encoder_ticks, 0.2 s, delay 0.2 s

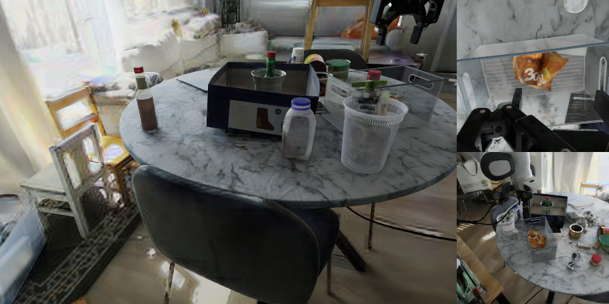R joints -25 -6 -2 -137 0 135 18, 444 -227 219, 4 -3 -100, 71 71 1, 80. Camera 284 565 358, 57 -65 -51, -76 -64 -3
1759,1974,2029,488,2045,3589,2249,80

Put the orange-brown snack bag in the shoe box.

1739,2078,2012,563,2056,3578,2332,88
